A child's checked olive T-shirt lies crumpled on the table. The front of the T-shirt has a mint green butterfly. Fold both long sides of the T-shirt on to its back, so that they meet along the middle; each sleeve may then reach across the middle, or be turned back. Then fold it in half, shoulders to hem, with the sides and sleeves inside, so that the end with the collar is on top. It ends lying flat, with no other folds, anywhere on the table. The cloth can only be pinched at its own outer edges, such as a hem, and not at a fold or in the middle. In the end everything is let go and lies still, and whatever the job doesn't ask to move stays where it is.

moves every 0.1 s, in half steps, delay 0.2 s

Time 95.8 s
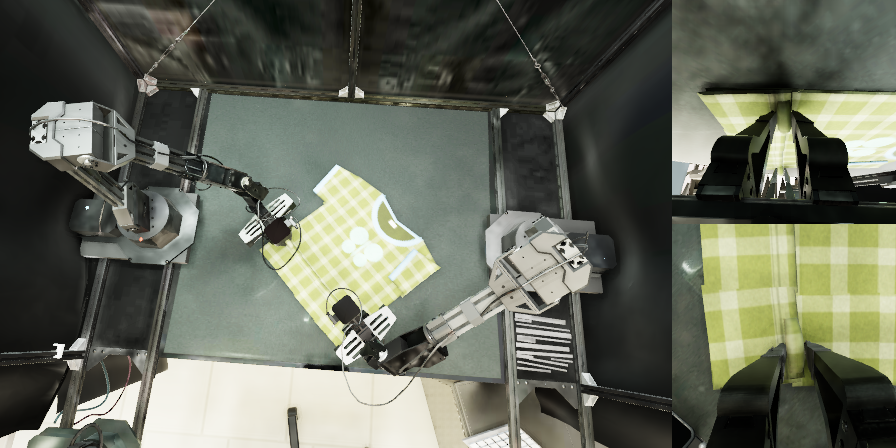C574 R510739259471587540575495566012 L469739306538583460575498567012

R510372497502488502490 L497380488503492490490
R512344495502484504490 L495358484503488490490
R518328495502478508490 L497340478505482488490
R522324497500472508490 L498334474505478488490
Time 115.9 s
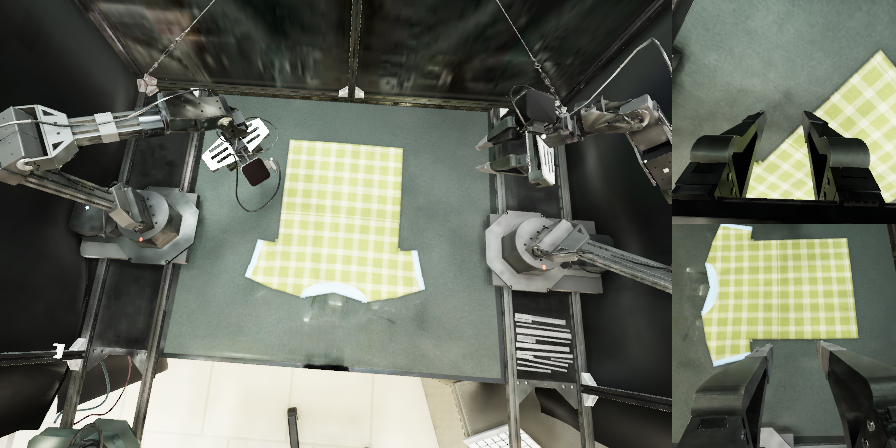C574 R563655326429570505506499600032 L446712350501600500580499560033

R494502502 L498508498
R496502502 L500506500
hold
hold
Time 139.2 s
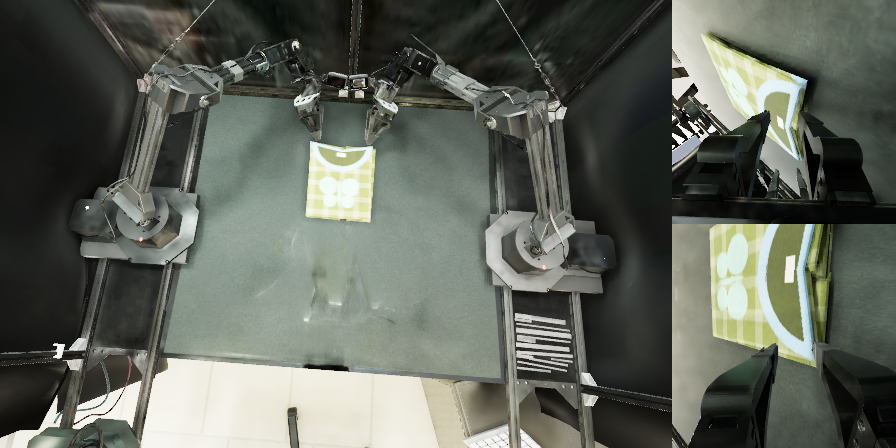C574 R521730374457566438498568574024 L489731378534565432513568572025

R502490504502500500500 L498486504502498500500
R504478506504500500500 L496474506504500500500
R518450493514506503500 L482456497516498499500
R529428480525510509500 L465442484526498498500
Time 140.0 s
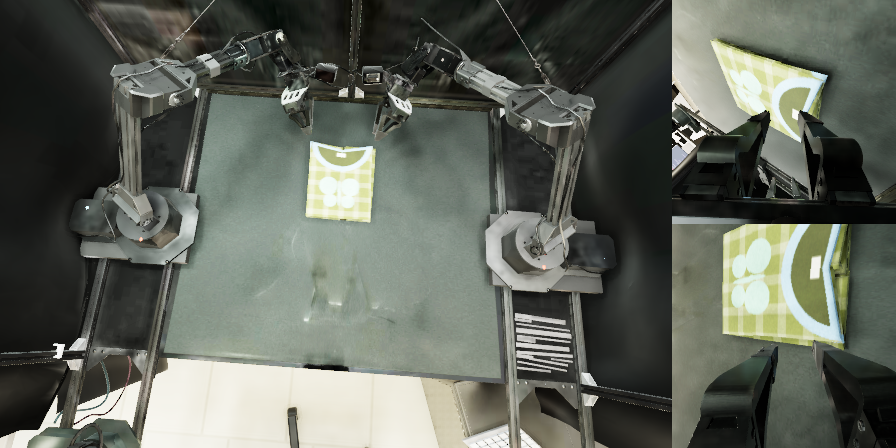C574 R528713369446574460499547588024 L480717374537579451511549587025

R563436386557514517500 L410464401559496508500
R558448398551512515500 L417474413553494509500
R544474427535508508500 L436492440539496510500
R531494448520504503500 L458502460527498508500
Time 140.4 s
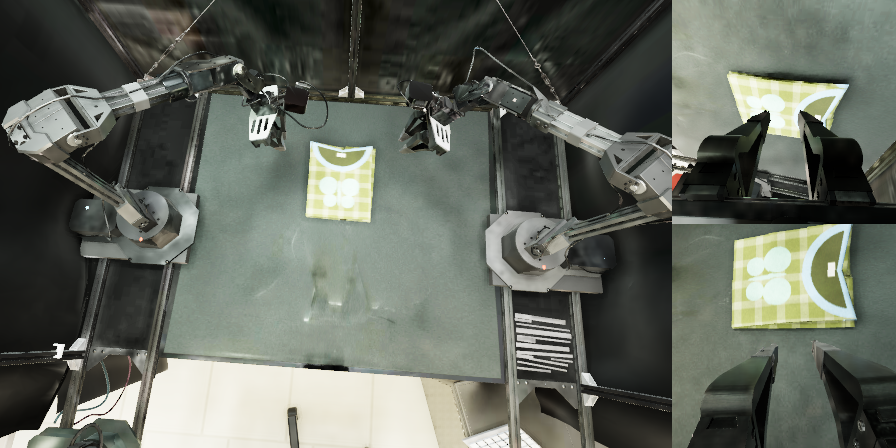C574 R540696351433574496504509599024 L466705356537592486507513599025

R516516473506502498500 L475516481513498509500
R507524488 L488522493504498508500
R502532494494502492500 L494524500500500506500
R502532496494500492500 L496524500498500506500
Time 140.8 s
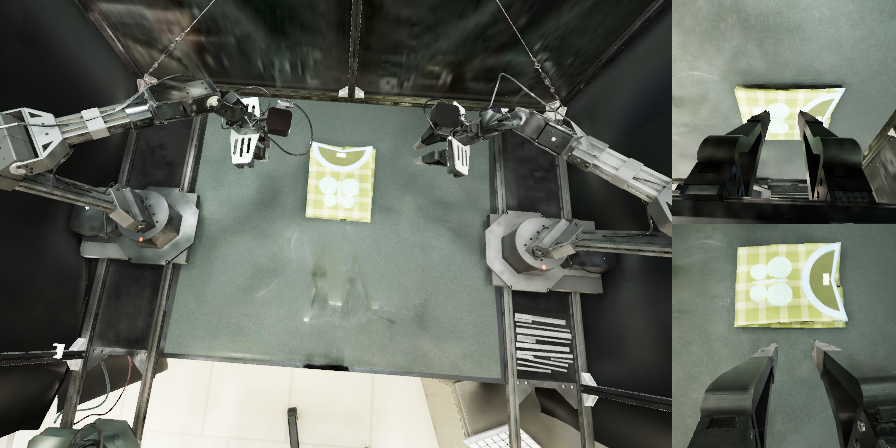C574 R544692345429570506505498600024 L461702351536593497506500600025

R500532494494500492500 L496524498498498506500
R500532494494500492500 L496524498498498506500
R500524494494500494500 L498520500
R500516498 L500514500
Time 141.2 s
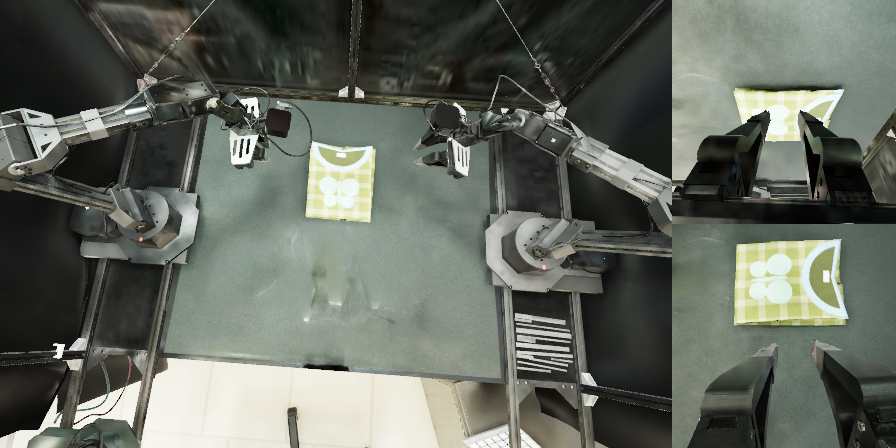C574 R544693345431572505506498600024 L460703351535594498506500600025

R500508498 L500508498
R500506500 L500506498
hold
hold
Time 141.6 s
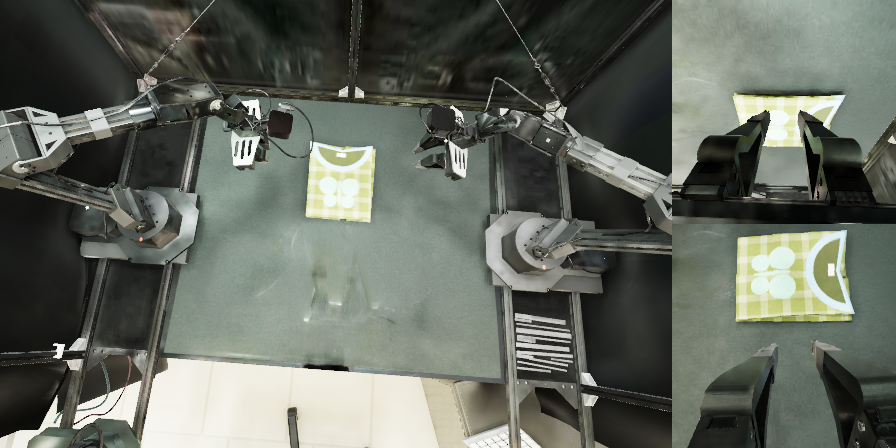C574 R544695345432573504506500600024 L460705351534594497505501600025

hold
hold
hold
hold
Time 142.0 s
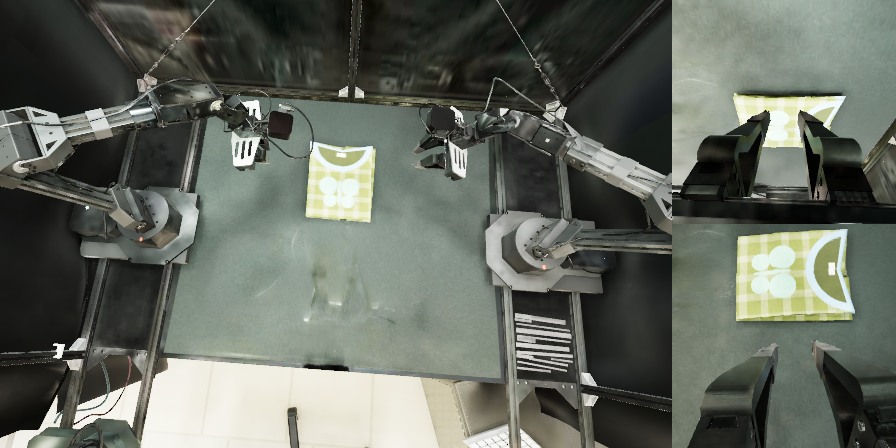C574 R544695345432573504506500600024 L460705351533594497505501600025

hold
hold
hold
hold
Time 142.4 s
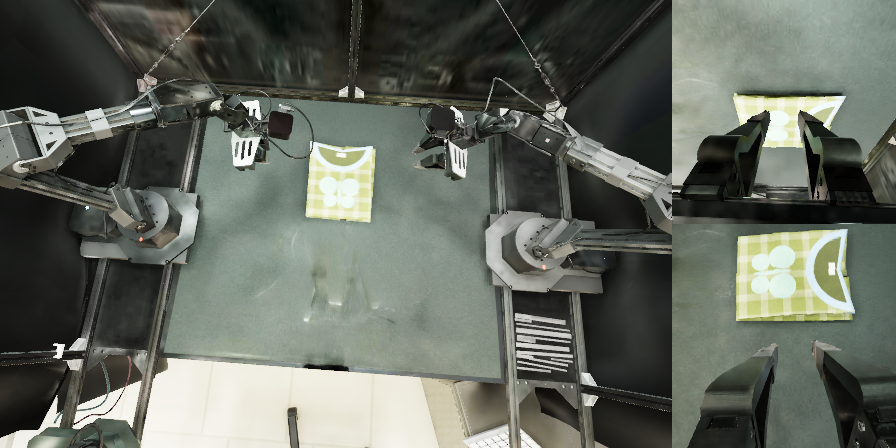C574 R544695345432573504506500600024 L460705351533594497505501600025

hold
hold
hold
hold
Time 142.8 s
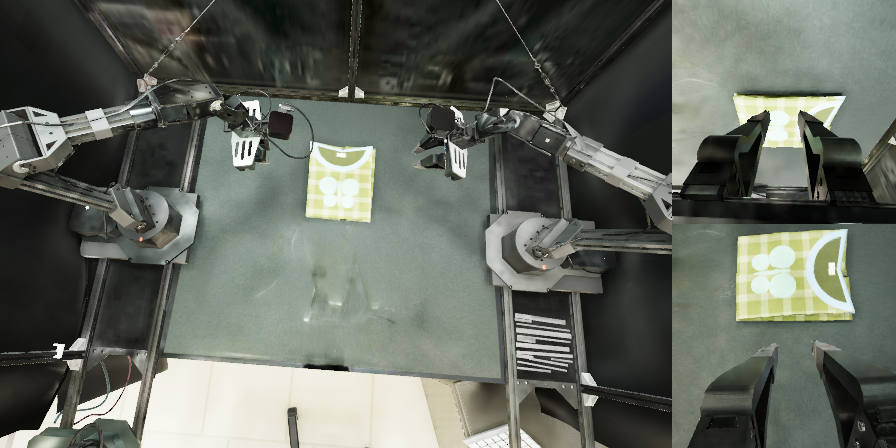C574 R544695345432573504506500600024 L460705351533594497505501600025

done
